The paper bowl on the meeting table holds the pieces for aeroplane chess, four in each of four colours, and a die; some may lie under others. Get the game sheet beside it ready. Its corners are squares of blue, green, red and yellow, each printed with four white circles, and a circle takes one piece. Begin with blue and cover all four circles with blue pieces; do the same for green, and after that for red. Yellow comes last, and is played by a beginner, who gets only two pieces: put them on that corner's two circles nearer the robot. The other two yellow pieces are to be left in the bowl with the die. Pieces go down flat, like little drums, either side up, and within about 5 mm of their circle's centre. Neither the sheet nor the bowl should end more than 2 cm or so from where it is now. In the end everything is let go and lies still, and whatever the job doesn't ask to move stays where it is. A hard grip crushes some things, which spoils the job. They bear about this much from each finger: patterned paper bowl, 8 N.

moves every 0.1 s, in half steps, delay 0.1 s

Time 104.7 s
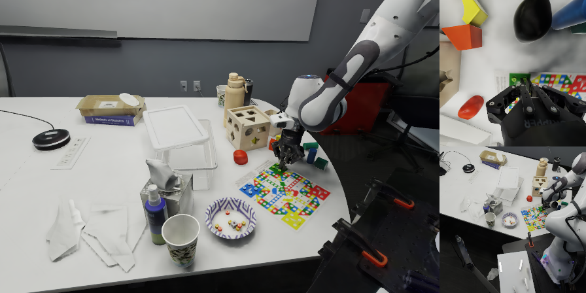C534 R566646430493599492573499431011e618490387

R501496498
R501496498
R501496498
R501496498
R501496498
R501496498
R501496498
R502496496
R500498496
R500498496
R500498496
R500498496
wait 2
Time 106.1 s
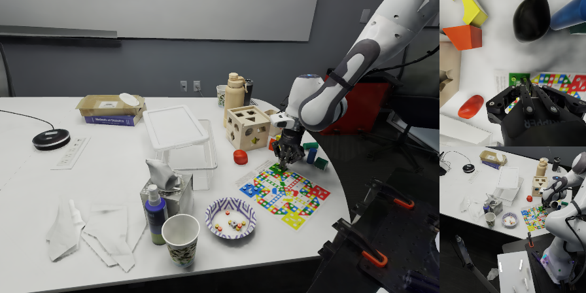C534 R566646430493599492573499432011e618489387

hold
hold
hold
R499500502502502501514
R499500502502502501508
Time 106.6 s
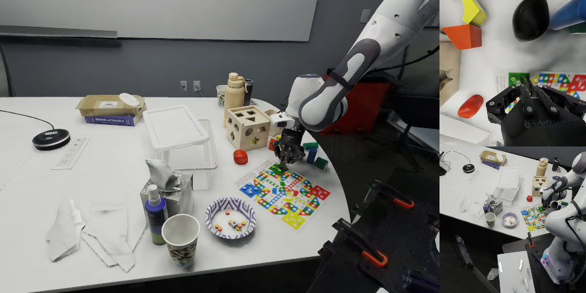C534 R566646430493599492573499432015e618489387

R499478502502502501508
R499456502
R494420495500506500500
R489390487500510500500
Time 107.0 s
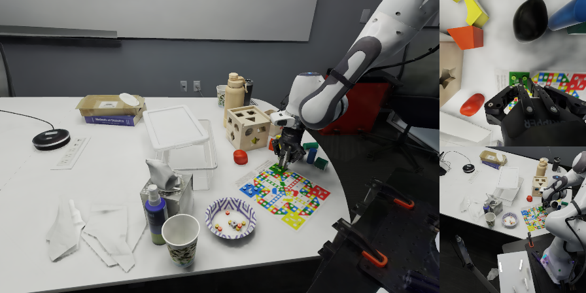C534 R565640430492599493572500431018e618484384

R471392460498532495500
R456404434497552492500
R437440408497578489500
R423468397496594487500
